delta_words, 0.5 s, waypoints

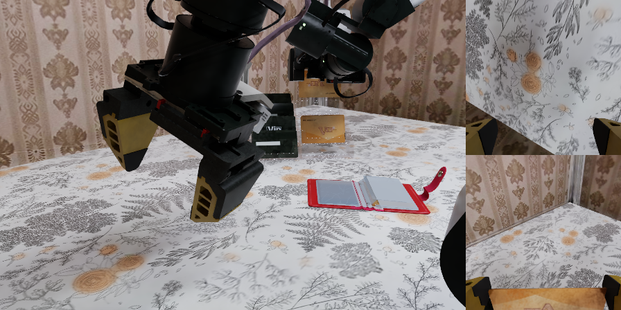R 176 66 779, -3 21 98, 100 2 3, 85. L -57 119 307, -35 92 20, 78 40 -48, 75. Camera 228, 0 30 95, 100 0 0

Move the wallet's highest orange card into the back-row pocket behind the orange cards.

R down 25 tipright 2 close 3 L right 0 open 1
